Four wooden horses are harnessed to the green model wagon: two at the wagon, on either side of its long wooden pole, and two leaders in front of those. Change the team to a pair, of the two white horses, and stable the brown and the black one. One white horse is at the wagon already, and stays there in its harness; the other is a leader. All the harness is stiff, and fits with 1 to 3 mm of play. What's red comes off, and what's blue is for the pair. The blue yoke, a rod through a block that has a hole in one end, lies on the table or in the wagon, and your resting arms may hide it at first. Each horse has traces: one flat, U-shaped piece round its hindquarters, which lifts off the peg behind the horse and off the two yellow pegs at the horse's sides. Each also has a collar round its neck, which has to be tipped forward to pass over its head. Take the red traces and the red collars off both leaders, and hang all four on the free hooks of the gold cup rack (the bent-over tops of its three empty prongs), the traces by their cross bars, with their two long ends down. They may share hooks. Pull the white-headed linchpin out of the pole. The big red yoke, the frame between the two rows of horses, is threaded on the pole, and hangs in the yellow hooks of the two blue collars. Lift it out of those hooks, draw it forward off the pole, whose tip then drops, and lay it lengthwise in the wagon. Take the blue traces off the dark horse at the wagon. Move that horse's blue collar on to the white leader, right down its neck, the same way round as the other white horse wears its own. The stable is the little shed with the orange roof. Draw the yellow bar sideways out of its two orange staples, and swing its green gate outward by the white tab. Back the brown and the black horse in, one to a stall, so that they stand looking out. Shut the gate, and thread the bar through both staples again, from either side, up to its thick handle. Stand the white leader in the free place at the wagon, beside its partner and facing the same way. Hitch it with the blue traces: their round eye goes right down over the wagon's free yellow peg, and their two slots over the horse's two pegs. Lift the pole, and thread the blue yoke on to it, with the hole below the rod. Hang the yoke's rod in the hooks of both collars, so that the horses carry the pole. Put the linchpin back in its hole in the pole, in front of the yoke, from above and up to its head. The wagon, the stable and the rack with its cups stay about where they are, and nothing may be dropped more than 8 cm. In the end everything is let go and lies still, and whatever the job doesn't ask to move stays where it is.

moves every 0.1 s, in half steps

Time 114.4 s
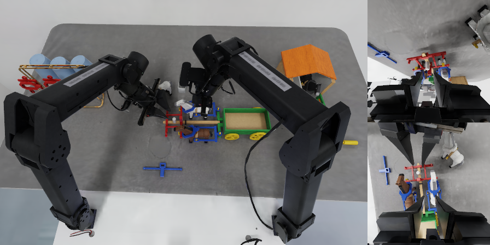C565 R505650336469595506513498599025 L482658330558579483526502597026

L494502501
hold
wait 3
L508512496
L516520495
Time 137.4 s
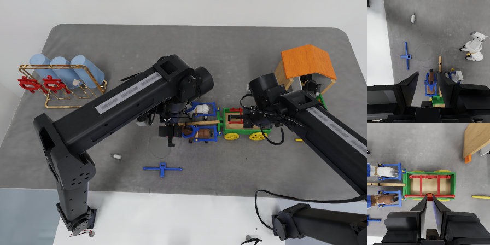C565 R549654321502594534600499498012 L486645313485599501499498600045

R505498504 L559522525491500476500
R505498504 L543514520495500484500
L532518514499500484500
L526522509500500483500
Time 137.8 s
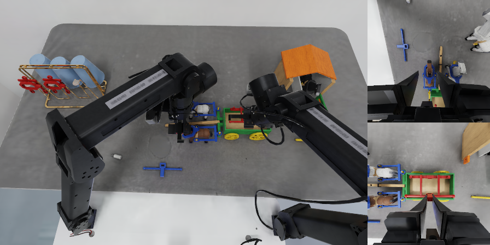C565 R549654321502593536600498498012 L493649315496600497498503600045

L524522511502500484500
L520516513504500485500
L519512512504502488500
L517512510504502488500
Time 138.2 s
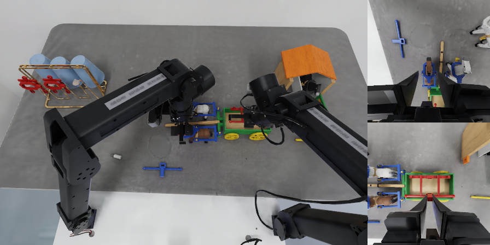C565 R550654321503593536600498498012 L495652315503600497498503600045

L517512510503500490500
L517512510501500488500
L514510511503500490500
L508504509503500492500
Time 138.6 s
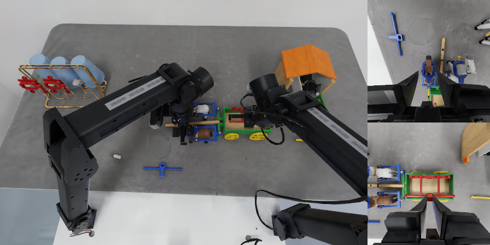C565 R550654321503593536600498498012 L497655315507600497498503600045

L506498509
L506498509
L504500508
L504500508
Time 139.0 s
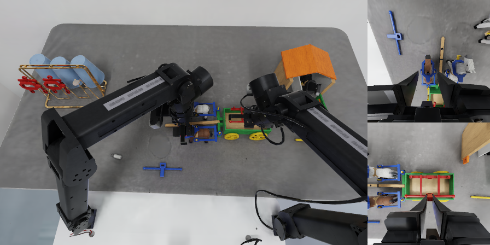C565 R550654321503593536600498498012 L497654316509600498498502600045

L504500505
L503500502
hold
hold
R500512500 L503518500
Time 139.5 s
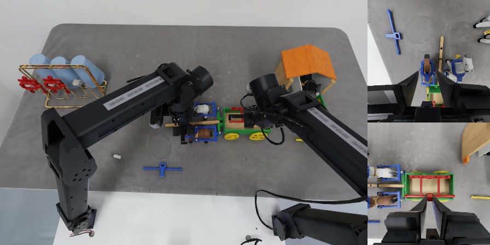C565 R550654321503593536600498498012 L498655316509600499498502600045

R500522500 L506532499
R500518500 L507528498502500501500
R499518502 L507524498
R499518502501498498490 L504524498
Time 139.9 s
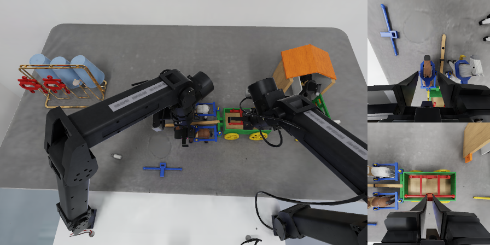C565 R550658321503593536600498498012 L499660316510600499499501600045

R499518502 L502522501
R499512502 L502518501
R497512500 L500514500
R497516500 L500512500
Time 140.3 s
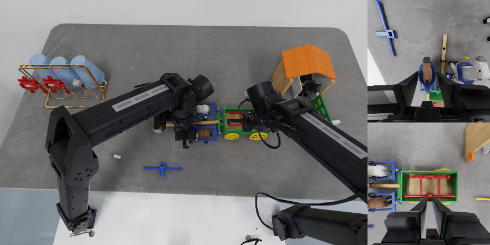C565 R550660321503593536600498498012 L499662316510600499499501600045

R497514500 L500510500
R499512502 L500510500
R499510502 L498508499
R499508502 L498506499
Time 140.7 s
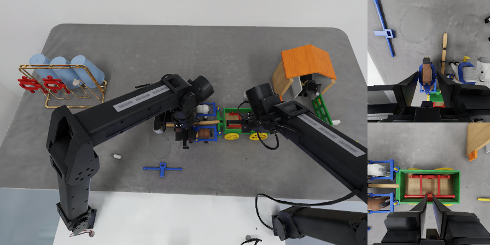C565 R550662321503593536600498498012 L499663316510600499499501600045

R497504500 L498504499
R498502499 L498504499
L498504499
hold
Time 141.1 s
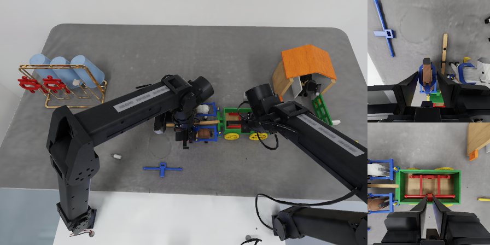C565 R550663321503593536600497498012 L499664316509600499499501600045

hold
L500502500500500500482
L500502500500500500482
L500500500500500500489
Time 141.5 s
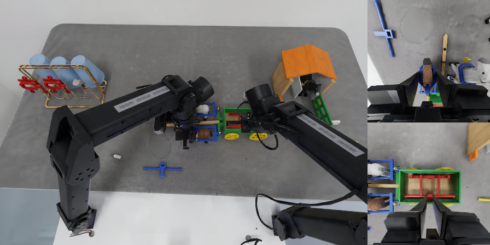C565 R550663321503593536600497498012 L499664316509600499499501600039

L500500500500500500489
L500500500500500500489
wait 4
R500500500500500500514 L493490500
R500500500500500500510 L486482499498498499490
R500500500500500500507 L481474498499498494490
L480472500500498487490
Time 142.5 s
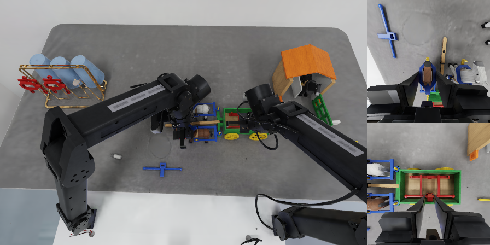C565 R550663321503593536600497499021 L496661316511599499497501600039

R499474492 L488476499500500477490
R497448480500496500500 L494482501500502470490
R486452482500480500505 L500484503500502467490
R478472486498466499505 L502484504501504466490
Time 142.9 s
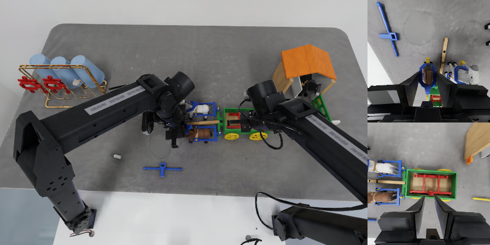C565 R548656319501593537600497506024 L494659316526596499496502600039

R470488490496458499508 L503484502502504467490
R466490495497456500506 L505484504502502467490
R466494495499454502508 L505486504502502467490
R465496494499454502506 L505486504502502464490
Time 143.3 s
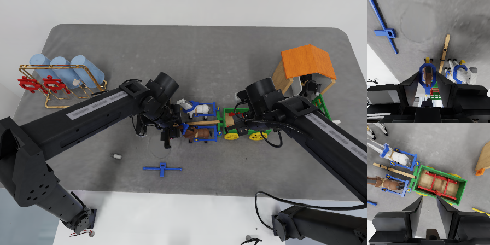C565 R543654318492593535595496532034 L493659315544590499497503600039

R464496495499454502508 L505484504502504464490
R464498495499454502506 L505484506505504464490
R465500494499454502508 L505486506504504465490
R466500495499454502506 L506486505504502465490
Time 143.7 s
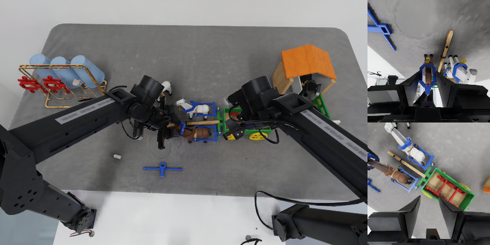C565 R537654318483594531582496557044 L492659315561579499498504600039

R465500494499454502508 L505488504504502465490
R465502494499454502506 L504488505505502464490
R465502494499454502508 L498490506504502465490
R463504492499452502506 L494492505504502465490
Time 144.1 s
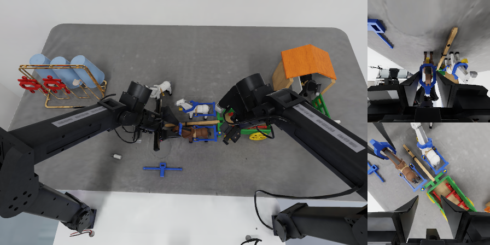C565 R532655318476594525563496578054 L492659315575566499498504600039

R463504492498452503508 L484492505504502475490
R464506491498454503505 L478490506503502482490
R464506491498454503505 L472490504504502491490
R464508491498454503500 L469490502504502495490
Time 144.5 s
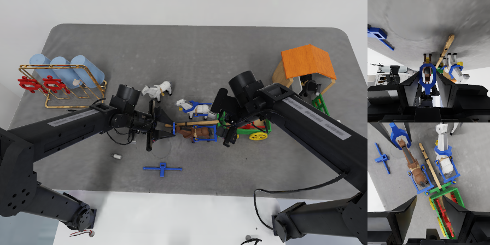C565 R526657318470594517538496592062 L487660316580560500498504600039

R464510491498454503500 L480486500504504498490
R464512491498454503500 L491484498503504500490
R466514489498454503500 L498472499503502510490
R464514488496454502500 L497462500503502520490
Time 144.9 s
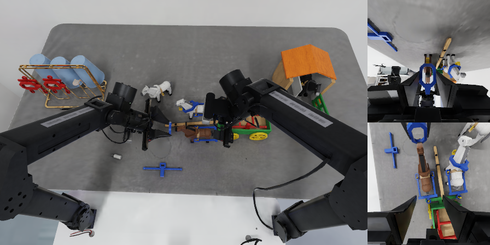C565 R520660318467594508511496599063 L484657316577564499498504600039

R476508489495470504500 L497460500504502525490
R487502490496486505500 L494466495502500527490
R494498491496496505500 L491462496501500528490
R495498494 L491458498501498528490
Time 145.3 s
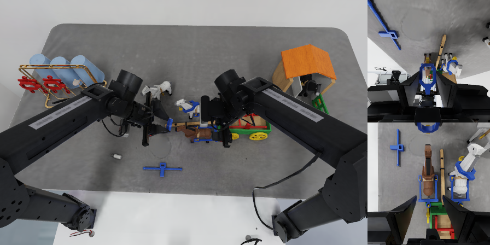C565 R519661317467594504501496600063 L484651316564577500498502600039

R495498494 L480446503502492517490
R495496494 L471436506501486506490
R496498495 L471434508500486500490
R498498496 L468434513502484494490
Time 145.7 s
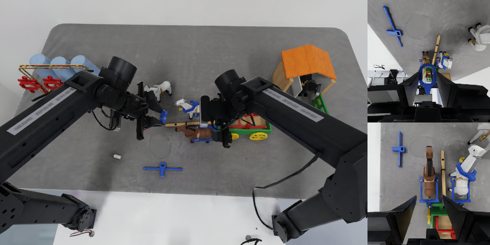C565 R518661317465594503501497600063 L479640318560580505491501600039

L462434517503480490490
L464432518502478487490
L461446528503476482490
L454458541504470481490
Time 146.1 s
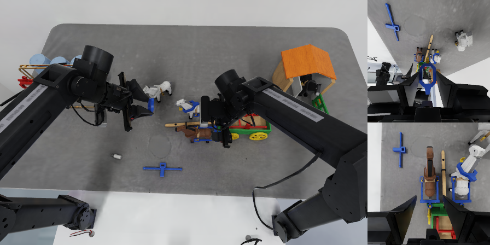C565 R518661316465594502501498600063 L471631322563576516475501597039

L469472532505480486490
L474494535506482485490
L466512545506478482490
L468510546506478485490
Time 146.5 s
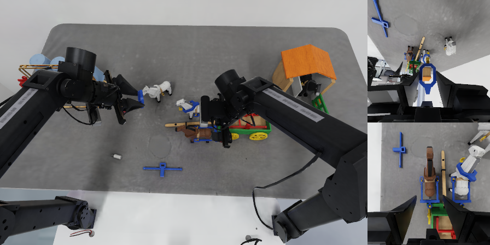C565 R518661316465594502501498600063 L463633329565571527460502592039

L478516543509484484490
L482530544509486484490
L478538549508484486490
L481540548510486487490
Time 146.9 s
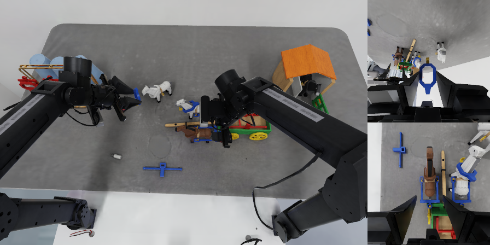C565 R518661316465594502501498600063 L459642337566566535450503587039

L486542545511488488490
L489540542510490490490
L494518531509494492490
L496512525509494492490
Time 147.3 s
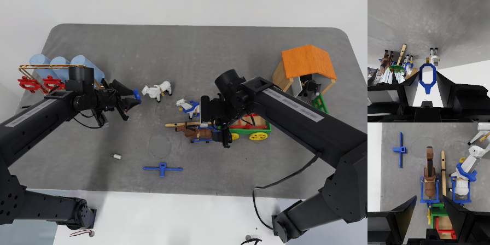C565 R518661316465594502501498600063 L456651343566563542444503583039

L496514522509496492490
L494516521506496492490
L496508519506496495490
L498504516506498495490
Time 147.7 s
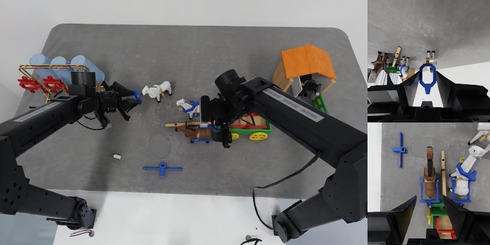C565 R518660316465594502501498600063 L455656345566561545442504581039

L499504514506498495490
L498504513505498496490
L499500512505500496490
L496502512505498496490
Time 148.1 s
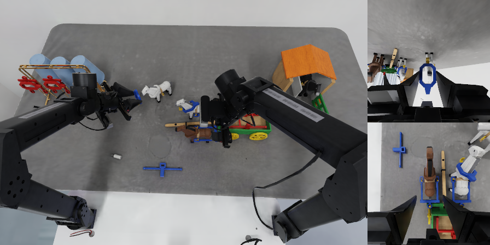C565 R518660316465594502501498600063 L455658347566560546440504580039

L497502510505498496490
L500496507
L500490507
L501490506
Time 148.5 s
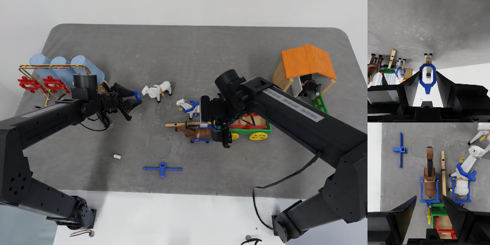C565 R518660316465594502501498600063 L454659348565559547439504580039

L499490504
L499490504
L499490504
L502492504
L502492501
L502494501
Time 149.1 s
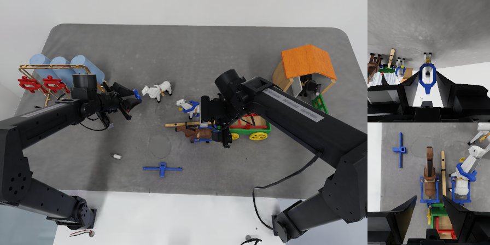C565 R518660316465594502501498600063 L454659348566558548440503580039

hold
hold
hold
R494518501 L510498507501502498490
R489534502500498500500 L518496513
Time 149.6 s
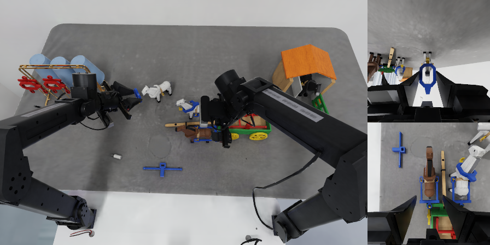C565 R517662317465594503501498600063 L455658349566557548440503580039

R486542502 L525498516
R486540502 L525500516
R490528503 L521500516498500503490
R493520502 L518500513495500506490
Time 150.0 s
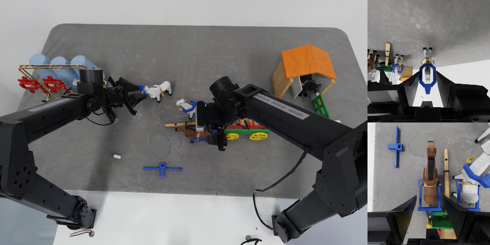C565 R515668316465594502500498600063 L460657352567557547441502581039

R497512500 L512500507489498512490
R499512502 L509504504483498520490
R500510500 L504506501479498524490
R500508500 L502510497478500529490
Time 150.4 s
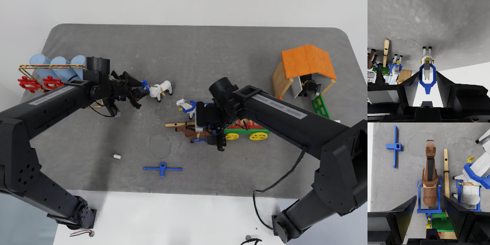C565 R515669317465593502500497600063 L462655354560568542440503580039

R500506500498500499479 L500510493478500529490
R500506500498500499479 L500512493478500529490
R501504498498500499488 L498514493478500529490
R503504500500500500491 L498514493478500529490
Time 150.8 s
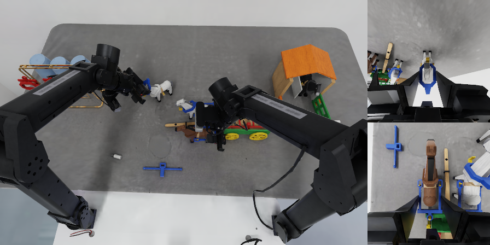C565 R515669317465594502500498600051 L462655355548581533440503580039

R502504501500500500491 L498514493478500529490
R500504500500500500491 L497516490477500530490
L497518490477500530490
L496518489476500529490
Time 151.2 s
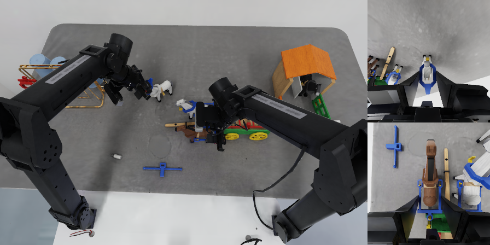C565 R515669317465594502500498600051 L463656355534591523440502580039

L497518490476500529490
L497518490477500530490
L497522490477500530490
L497522490477498530490
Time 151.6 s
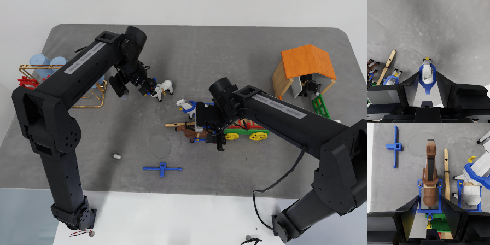C565 R515669317464593502500498600051 L465657357520597512440502580039

L499526492480498523490
L500526490485498516490
L496522492490500513490
L498520493493500510490
